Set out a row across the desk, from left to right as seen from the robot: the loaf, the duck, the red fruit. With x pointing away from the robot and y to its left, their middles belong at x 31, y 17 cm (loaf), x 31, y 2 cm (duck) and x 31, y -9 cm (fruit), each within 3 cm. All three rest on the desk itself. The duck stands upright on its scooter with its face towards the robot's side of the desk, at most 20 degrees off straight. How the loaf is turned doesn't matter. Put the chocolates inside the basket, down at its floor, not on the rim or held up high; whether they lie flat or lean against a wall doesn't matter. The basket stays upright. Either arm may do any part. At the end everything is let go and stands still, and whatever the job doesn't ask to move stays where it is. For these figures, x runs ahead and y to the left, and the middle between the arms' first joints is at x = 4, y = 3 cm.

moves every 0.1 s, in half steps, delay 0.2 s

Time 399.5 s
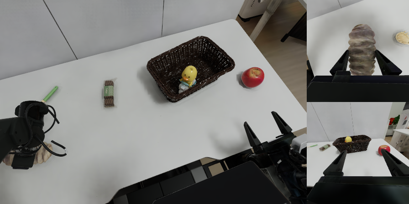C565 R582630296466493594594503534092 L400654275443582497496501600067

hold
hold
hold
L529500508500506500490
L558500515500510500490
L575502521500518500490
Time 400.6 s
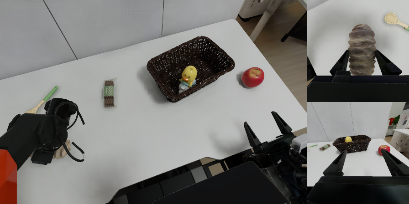C565 R582630296466493594594503534092 L417652280443582507512500599067

L570502519500524500490
L570502519500524500490
L572506520500524500490
L572506518500524500490
L570510517501522498490
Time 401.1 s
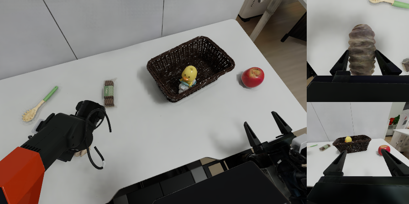C565 R582630296466493594594503534092 L433653284445582518531500595067

L572510518501522498490
L568514518500518500490
L560516516500514500490
L547516511500510500490
L535518509500506500490
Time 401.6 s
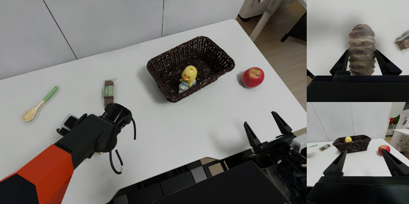C565 R582630296466493594594503534092 L449656289449582527547500588067

L525520507
L519522505501502498490
L516518504
L511512500
L506514500
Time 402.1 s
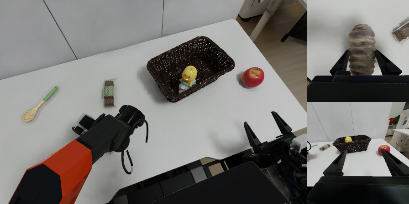C565 R582630296466493594594503534092 L456660290451582529551500586067

L503518499
L501518498
L501516496
L501510496500502500526
L501506496500502500526
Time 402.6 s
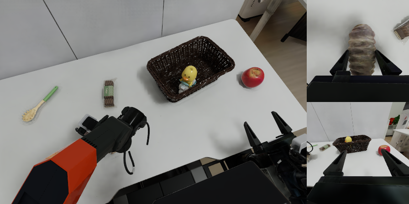C565 R582630296466493594594503534092 L457663291451582529551500586067

L501502498500500500520
hold
hold
hold
hold
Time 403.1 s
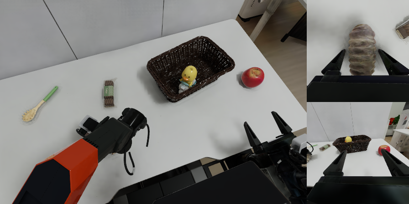C565 R582630296466493594594503534092 L457664291451582530551500586091

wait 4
R505504515492508497500 L497470497501506503500
R512508530485518495500 L491442495504512508500
R514514537482522491500 L491426495506512507500
R518520545476522489500 L483428488509516505500
R522522551474522490500 L473432482510520508500
R515524546473516492500 L470442476510518508500
R517528547469514491500 L465448472510520508500
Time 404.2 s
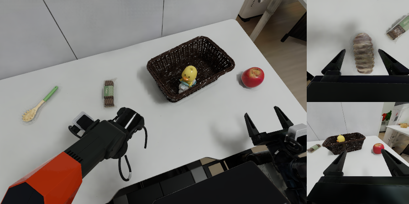C565 R585630303479503598598501521092 L455651289450578537561501579091

R519526552469514491500 L459450468511522510500
R518522545473512492500 L462456471512518509500
R526522550470514493500 L458456470512518507500
R521522554469508493500 L455456466514522509500
R523520549472510494500 L458462470512516507500
